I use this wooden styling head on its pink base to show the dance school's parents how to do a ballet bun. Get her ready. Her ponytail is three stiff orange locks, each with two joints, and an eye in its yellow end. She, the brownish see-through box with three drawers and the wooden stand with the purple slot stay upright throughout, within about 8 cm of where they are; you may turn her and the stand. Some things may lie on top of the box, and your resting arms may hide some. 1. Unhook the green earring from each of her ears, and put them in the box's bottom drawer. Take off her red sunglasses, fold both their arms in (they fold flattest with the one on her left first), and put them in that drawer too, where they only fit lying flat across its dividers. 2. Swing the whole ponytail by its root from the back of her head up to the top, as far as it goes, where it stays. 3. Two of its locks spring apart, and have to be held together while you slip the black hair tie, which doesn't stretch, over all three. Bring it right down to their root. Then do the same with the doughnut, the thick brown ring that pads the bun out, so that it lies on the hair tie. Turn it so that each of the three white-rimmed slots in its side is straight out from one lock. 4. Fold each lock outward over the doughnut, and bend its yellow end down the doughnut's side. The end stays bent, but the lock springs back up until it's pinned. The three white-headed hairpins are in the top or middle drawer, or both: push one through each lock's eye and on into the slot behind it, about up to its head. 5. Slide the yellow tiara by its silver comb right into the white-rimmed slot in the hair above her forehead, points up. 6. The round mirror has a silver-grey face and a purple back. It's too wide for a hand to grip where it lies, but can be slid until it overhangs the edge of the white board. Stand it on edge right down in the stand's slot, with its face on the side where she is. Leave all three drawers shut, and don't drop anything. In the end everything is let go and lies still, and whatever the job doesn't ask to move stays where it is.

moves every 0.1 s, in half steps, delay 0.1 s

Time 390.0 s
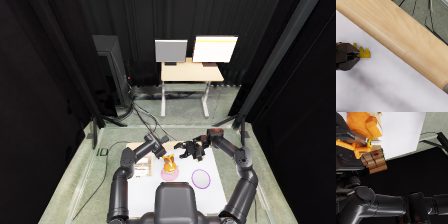C547 R520738372411541482455415528084e609692328 L488801401515598512563500422004e449710333

hold
L499490498
L499476498
L498466501
L503466503
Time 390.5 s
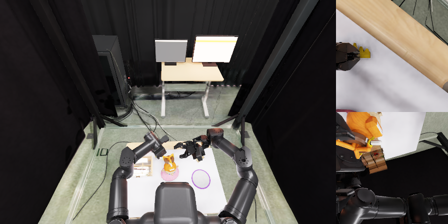C547 R520738372411541482455415528084e609692328 L488799400515598512562500422004e448709333

L501478502
L501478502
L500472500
L501466502
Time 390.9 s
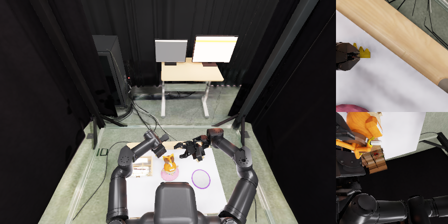C547 R520738372411541482455415528084e609692328 L488794401515598512562500422004e447706333

L501466502
L501478502
L501490502
hold
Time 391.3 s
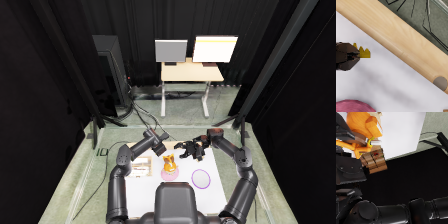C547 R520738372411541482455415528084e609692328 L488789401515598512562500422004e446704334

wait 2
R497500497e502498499
R490496485494500502500e503492497
R481494469488500505500e505484496
R476494452481502505500e508476494
